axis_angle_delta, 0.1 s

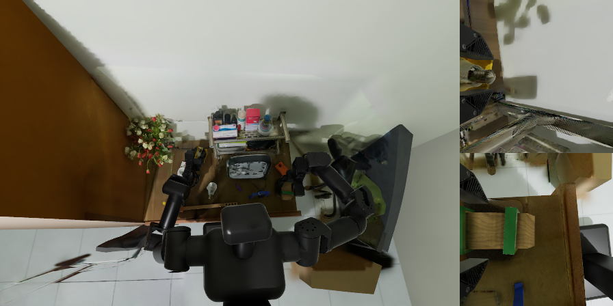R 289 -312 86, -18 3 -98, 10 100 1, 72. L 531 209 95, 82 -18 -54, -19 -98 4, 40. Camera 72 40 1344, 33 -1 -94, -4 -100 0

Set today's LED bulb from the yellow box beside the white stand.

right position: 0.0 0.0 0.0; gripper: 7.3
left position: 1.0 -0.3 -0.6; rotation: -0.86 -0.15 -0.49 0.2; gripper: 4.1
